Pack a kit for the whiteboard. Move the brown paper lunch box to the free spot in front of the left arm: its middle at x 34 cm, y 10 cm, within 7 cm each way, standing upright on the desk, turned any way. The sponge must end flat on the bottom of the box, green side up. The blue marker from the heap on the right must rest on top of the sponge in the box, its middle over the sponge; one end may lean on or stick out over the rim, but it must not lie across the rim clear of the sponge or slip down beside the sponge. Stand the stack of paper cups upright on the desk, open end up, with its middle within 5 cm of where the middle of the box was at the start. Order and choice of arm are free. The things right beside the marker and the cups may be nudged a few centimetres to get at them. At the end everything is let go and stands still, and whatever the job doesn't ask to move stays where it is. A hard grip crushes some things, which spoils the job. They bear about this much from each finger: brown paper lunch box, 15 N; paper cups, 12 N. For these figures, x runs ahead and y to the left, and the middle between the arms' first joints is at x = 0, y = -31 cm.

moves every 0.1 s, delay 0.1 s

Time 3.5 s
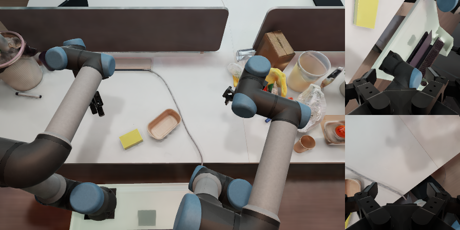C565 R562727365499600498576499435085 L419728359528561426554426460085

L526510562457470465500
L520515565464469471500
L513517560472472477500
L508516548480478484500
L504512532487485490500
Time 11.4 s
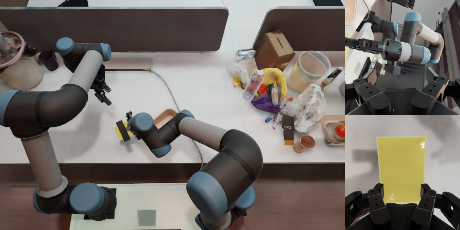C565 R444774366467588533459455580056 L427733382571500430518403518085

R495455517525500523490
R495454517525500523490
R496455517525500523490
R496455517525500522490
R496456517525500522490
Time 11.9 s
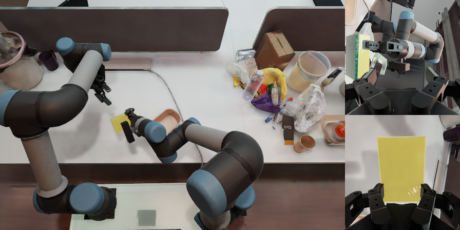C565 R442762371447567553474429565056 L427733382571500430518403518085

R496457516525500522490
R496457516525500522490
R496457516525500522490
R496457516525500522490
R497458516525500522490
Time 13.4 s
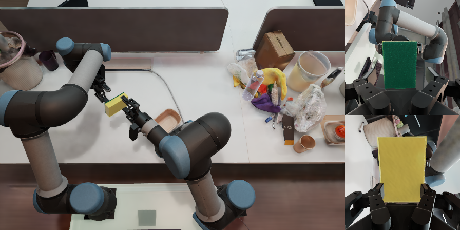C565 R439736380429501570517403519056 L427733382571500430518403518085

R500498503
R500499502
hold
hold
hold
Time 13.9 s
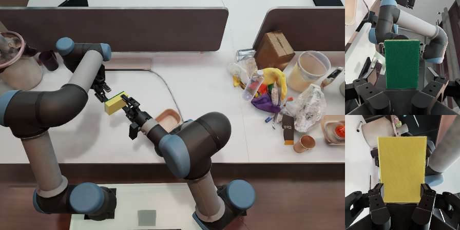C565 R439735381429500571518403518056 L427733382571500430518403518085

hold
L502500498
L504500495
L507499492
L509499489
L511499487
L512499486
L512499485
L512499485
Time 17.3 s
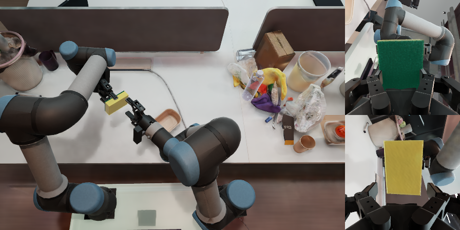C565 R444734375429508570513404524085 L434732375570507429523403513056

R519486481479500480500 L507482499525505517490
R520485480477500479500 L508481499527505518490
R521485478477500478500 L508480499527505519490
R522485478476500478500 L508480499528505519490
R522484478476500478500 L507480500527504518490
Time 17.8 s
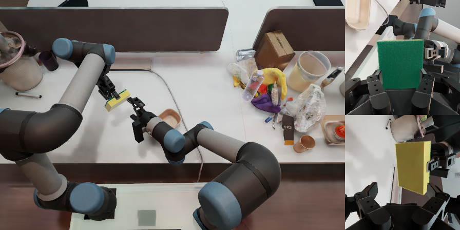C565 R449730370434537565493410543085 L436727375562537431541409488056

R523483478476500478500 L507481500526504517490
R519485482481500482500 L505485500520503513490
R515488486486500486500 L504489499514502509490
R511491489490500490500 L503493499508501505490
R508493493493500493500 L502496499505501503490
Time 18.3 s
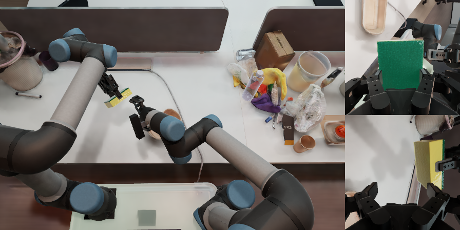C565 R455726365444563555475425561085 L438722376552561440554423467056

R505494495495500495500 L501497499503501502490
R504495496496500496500 L501498499
R503495497497500497500 L501498499
R503495497497500497500 L501499499502500501490
R503496497497500497500
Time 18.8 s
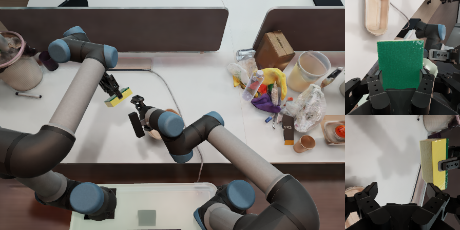C565 R456725363448569551471430565085 L438721376549565442556425464056

R502496497497500497500 L500499499
R502496497498500497500
R502496497498500498500
R502496497498500498500
R502496497497500498500
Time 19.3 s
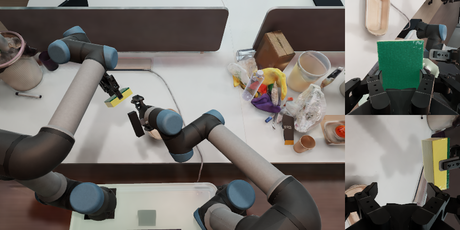C565 R457724362451572549469433567085 L438721375549566443556426463056

R502495497497500497500
R502496498498500498500
R502496499
R501497499
R501497500
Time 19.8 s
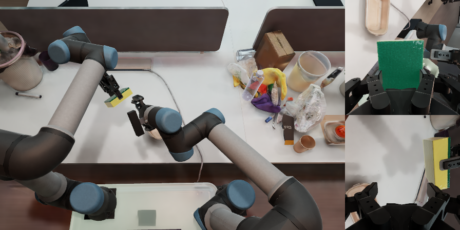C565 R458724361452574547468435569085 L438720375549566443556426463056

R500498500
R500498500
R500498500
hold
hold
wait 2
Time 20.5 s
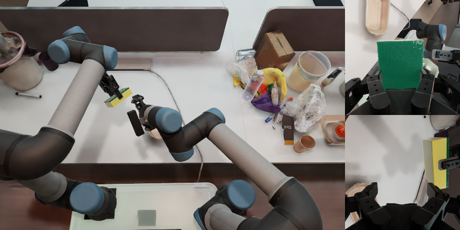C565 R458723361453574547468435569085 L438721375549566443556426463056

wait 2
R502501502
R508502509499502499500
R518505520498504498500
R531508533497508497500
R546511546495511496500
R562514558494515495500
R578517567492518494500
R595520572491521494500
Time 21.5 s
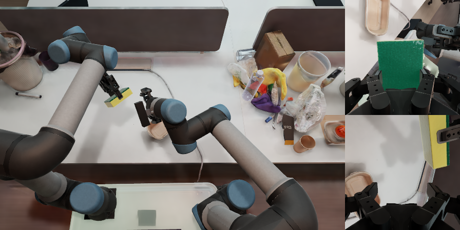C565 R468725372459577549472439574085 L438721375549566443556426463056

R611522574489523494500
R590517557491519496500
R603518554490520496500
R616519550489522497500
R595516539491518498500
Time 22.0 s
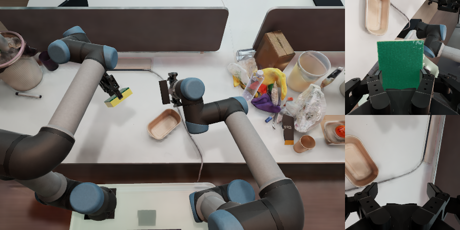C565 R496731393475584548485447584085 L438721375549566443556426463056

R613518537489521498500
R629520531488524499500
R606516522490519500500
R624518516489523501500
R637519506488525502500
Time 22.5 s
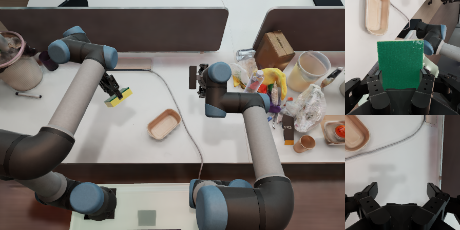C565 R529736405487589543503457590085 L438721375549566443556426463056

R612515502490520502500
R626516493489523504500
R636517481488525505500
R609514481491521505500
R620515469490524506500
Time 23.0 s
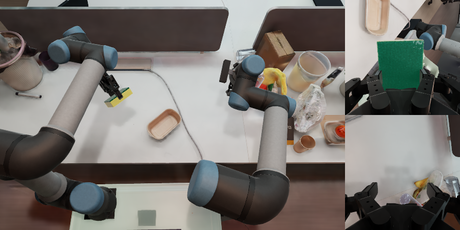C565 R566740407494594535525467591085 L438721375549566443556426463056

R625515457490525508500
R599512463492520507500
R606512451492523508500
R607512440493524509500
R612512428493527511500
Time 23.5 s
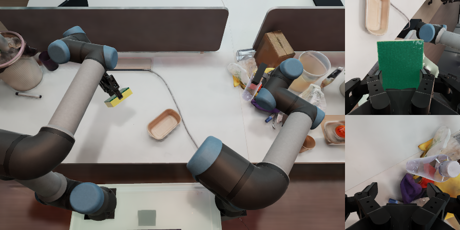C565 R600744398496596527548478585085 L438721375549566443556426463056

R587510440495521509500
R584509433496522510500
R577508429497522510500
R576508422497523511500
R571507419498523511500
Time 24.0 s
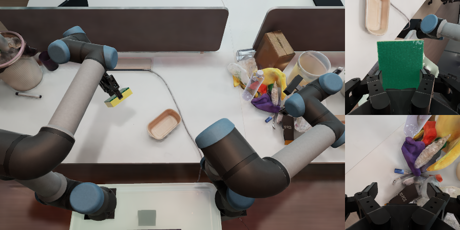C565 R629747379492597522568489572085 L438721375549566443556426463056

R563507420499522510500
R553506426500519509500
R542505435500517508500
R532504448500513507500
R522503462500510505500
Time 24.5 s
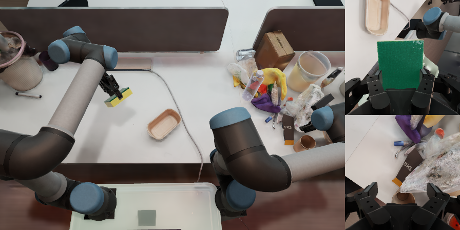C565 R648748357488597523583497556085 L438721375549566443556426463056

R514502476501506503500
R508501486501504502500
R504501493
R502501496
R501501498
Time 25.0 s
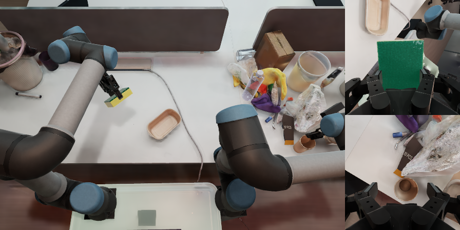C565 R652749350486596524586500551085 L438721375549566443556426463056

R501501499
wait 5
L502503500501501501490
L506511500502502503490
L512523501504505507490
L519538501506507511490
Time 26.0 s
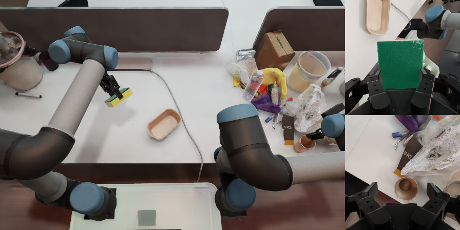C565 R653749350486596524586500550085 L439721375548567443556427462056

L527552501509509516490
L535564502512511519490
L542574502516511522490
L549580502519511523490
L554584502523510522490
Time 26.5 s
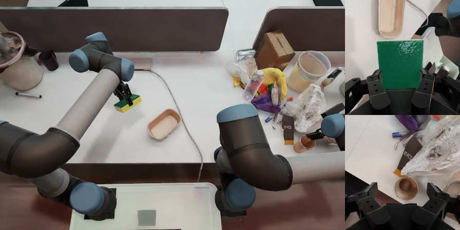C565 R653749350486596524587500550085 L447737376530579446563441450056

L558583501526509521490
L561580499529507519490
L562574497530505516490
L561567495530503512490
L559558493529502508490
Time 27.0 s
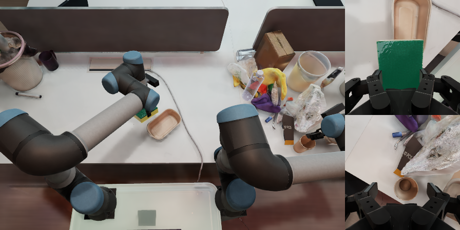C565 R653749350486596524587500550085 L464761377507594467568472432056

L554548491527501505490
L547539490524500502490
L538530491520499501490
L528521492514499500490
L518514494509499500490
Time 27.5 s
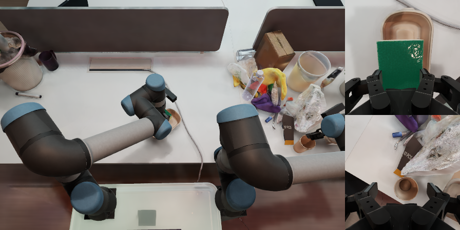C565 R653749350486596524586500550085 L480775376500600494569496428056

L510508496505500500490
L505505498
L502503499
L500503499
L500503499
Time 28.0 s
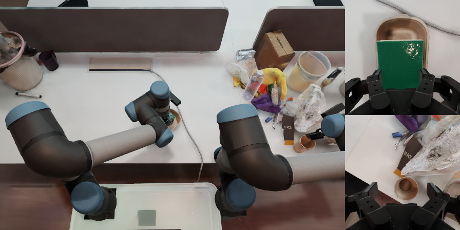C565 R653749350486596524586500550085 L483777375500600500569500428056

L500502499
hold
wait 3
R501506499 L500504500
R502512499 L501507501
R502512499 L501508501
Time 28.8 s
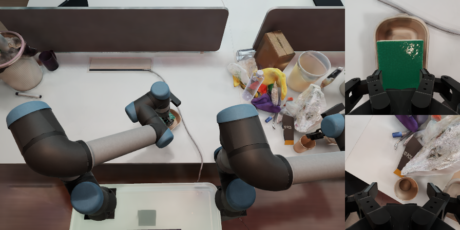C565 R653749350486596524586500550085 L483778375500600500569500427056

R503516498 L502509501
R503518498 L502509501500501500490
R504521498 L502510500
R504522497 L502510500
R505524497 L501510500
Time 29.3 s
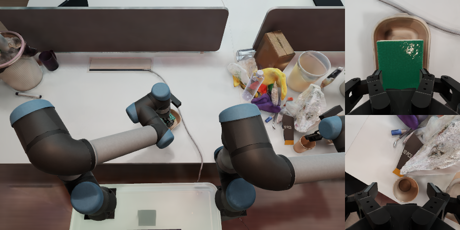C565 R653754350486596524586500550085 L484781375500600500569500427056

R505524497 L501510500
R505525497 L501510500
R504524497 L501510500
R504524497 L501510500
R504525497 L500511500
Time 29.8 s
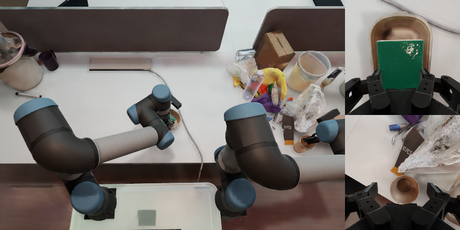C565 R654761349486596524586500550085 L484784375500600500568500427056

R505525497 L500511500
R505524497 L500510501
R504525498 L500510501
R504525498 L500509501
R504525498 L500509500
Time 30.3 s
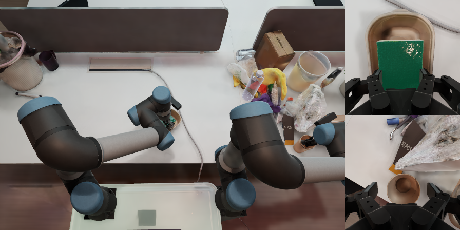C565 R656768349486596524586500550085 L484787375500600500568500427056

R503523498 L500508500
R503523498 L500506500500501500515
R502523498 L500504500500501500515
R501523498 L500502501500501500515
R501523498 L500501501500501499515
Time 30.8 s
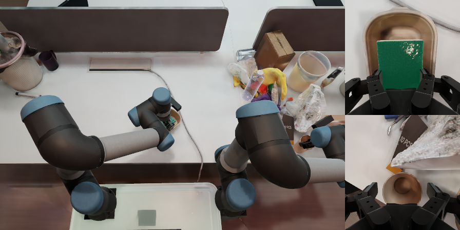C565 R656774349486596524586500550085 L484789375500600500568500427057

R501522498 L498500499500500499514
R501521499 L495500497
R501515499500500500480 L491499493
R501511499500500500480 L487498489
R500506499500500500480 L484498487
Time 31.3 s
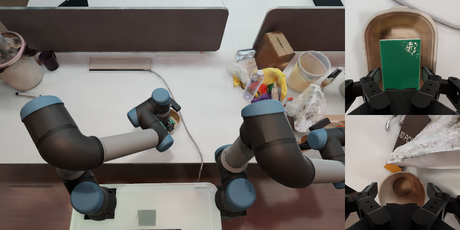C565 R656780349486596524586500550085 L483790374500600500568500426071

R500504499 L484497486
R500502499500500500491 L483497486500500500493
R500502499 L482497487500500500493
L481497487500500500493
L482497489
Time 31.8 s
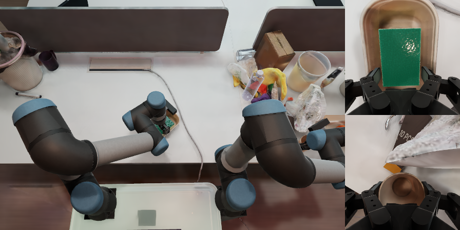C565 R656781349486596524586500550065 L478789370500600500568500426069

L481497492
L479497494
L478497497
L476497498
L476498499
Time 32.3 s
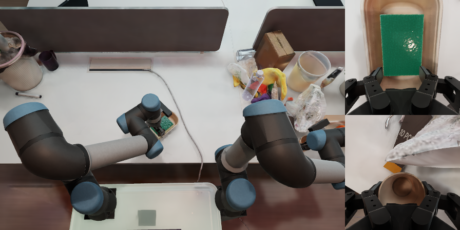C565 R657782348486596524586500550065 L472789367500600499568500426064

L475498499
L475498499
L475498499
L480498499
L480498500
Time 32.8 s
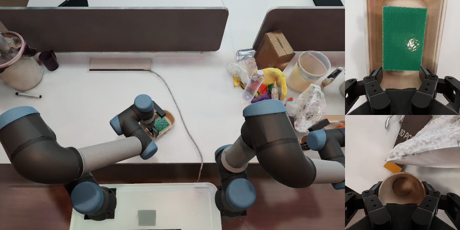C565 R657782348486596524586500550065 L465789366500600499568500426064

L480498500
L478498500
L477498500
L476498500
L475498500
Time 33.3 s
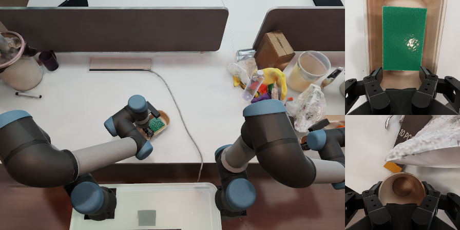C565 R657782348486596524586500550065 L459789366500600499568500426064

L475498500
L475498501
L480498501
L480498501
L480498500
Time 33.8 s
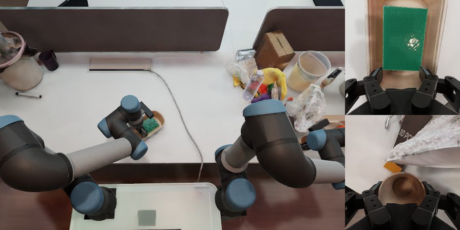C565 R657782348486596524586500550065 L452789366500600499568500426064

L478498500
L476498500
L475498500
L475498500
L475498500
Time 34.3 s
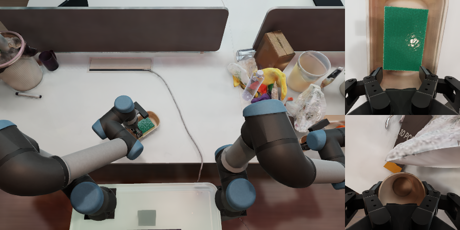C565 R656782348486596524586500550065 L445789365500600500568500426064

L475498500
L480498500
L479498500
L479499500
L477499500
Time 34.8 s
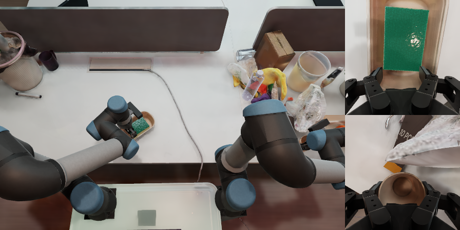C565 R656782348486596524586500550065 L439789365500600500568500426064

L476499499
L475499499
L475499499
L474498500
L474498500
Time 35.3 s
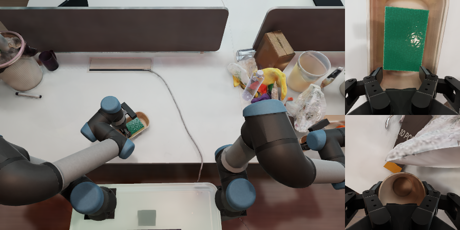C565 R656782348486596524586500550065 L432789365500600500568500426064

L479498500
L479499500
L479499500
L477499499
L476499499
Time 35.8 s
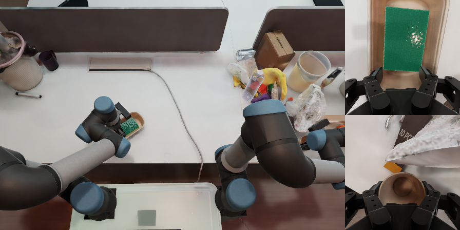C565 R656782348486596524586500550065 L425789364500600500568500426064

L475499499
L475499500
L474498500
L474498500
L479498500
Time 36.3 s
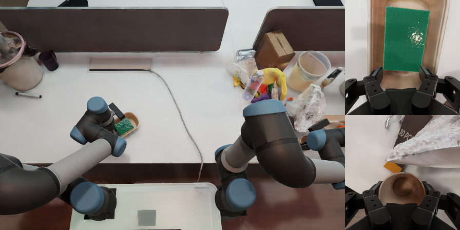C565 R656782348486596524586500550065 L418789364500600500568500426064

L479499499
L479499499
L478499499
L476499500
L475499500
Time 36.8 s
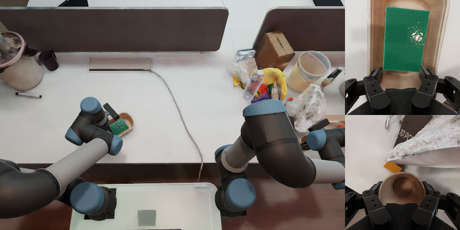C565 R656782348486596524586500550065 L412789364500600500568500426064

L475499500
L474499500
L474499499
L479499499
L480498499
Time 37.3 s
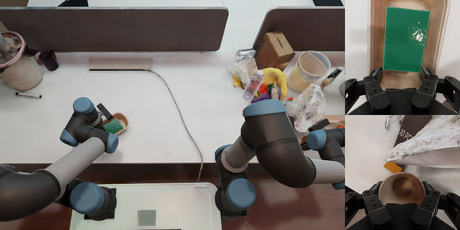C565 R657782348486596524586500550065 L404789363500600500568500426064

L479498500
L478498500
L476498500
L475498500
L475499501
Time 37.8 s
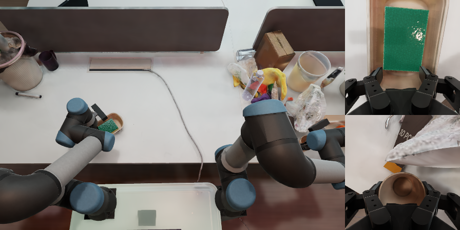C565 R657782348486596524586500550065 L398789363500600500568500426064

L475499501
L475499501
L480498502
L480498502
L479498502
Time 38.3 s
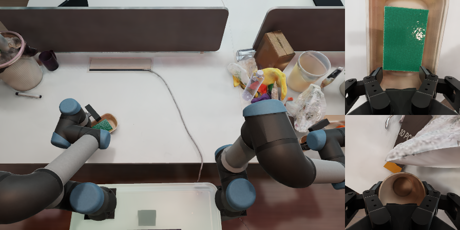C565 R657782348486596524586500550065 L391789362500600499568500426064

L478498502
L476498502
L476498502
L475498502
L475498502
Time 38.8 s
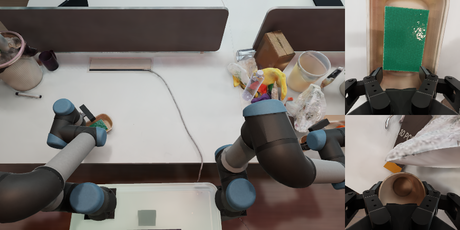C565 R657782348486596524586500550065 L384789362500600499568499426064

L477498502
R499493493 L482489502
R498486486 L488479502
R493473476499499500500 L486464501501497500500
R488463467499497501500 L482451500501494500500
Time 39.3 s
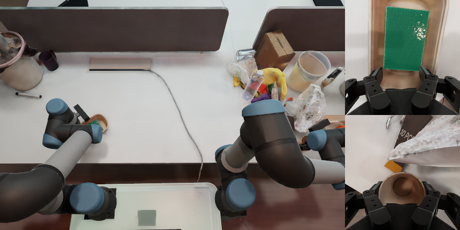C565 R656780347486596524586500551065 L378787361500600499568499426064

R476454468499493501500 L472443499501489500500
R466449472500490501500 L463440498501485500500
R455446487500487500500 L456439498501482500500
R447445500500485500500 L452439497501481500500
R442445516500483500500 L449439497500480500500
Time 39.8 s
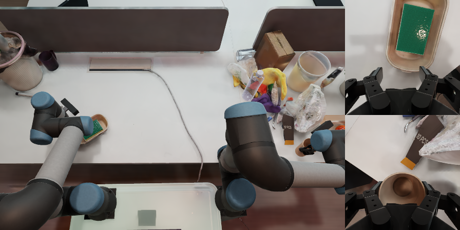C565 R649767340484596523582500557065 L370772361500600500575500434064

R438445527500482500500 L448439496500479500500
R436445536500481500500 L448439496500479500500
R450458529500485500500 L460453497501484500500
R449458531499485500500 L460453497501484500500
R448457533499484501500 L460453496501483500500
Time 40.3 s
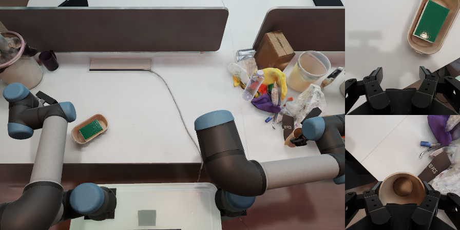C565 R632751346481596520571499571065 L355756359500600499587500451064

R443453538499482501500 L456449496500482500500
R438449541500481501500 L452445496500480500500
R451460532500485500500 L462456497500484500500
R450458533500485500500 L461455497500484500500
R456463529500487500500 L466460497500486500500
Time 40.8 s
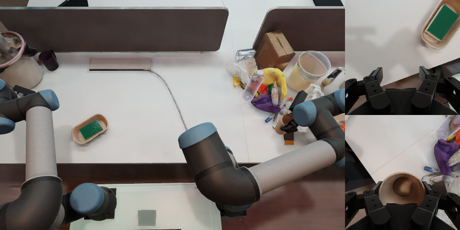C565 R616737357477596516557500582065 L343742358500600500594500467064

R458465528500487500500 L467462497500486500500
R468474521500491501500 L475471498500490500500
R478483513500494501500 L483480498501493500500
R487491507499497501500 L490488499501496500500
R494496503 L495493499
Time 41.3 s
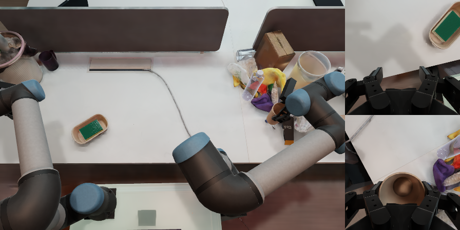C565 R605728364476596514548499588065 L335733357500600500598500478064

R497498501 L498495499
L499497500
L500497500
L500498500
hold
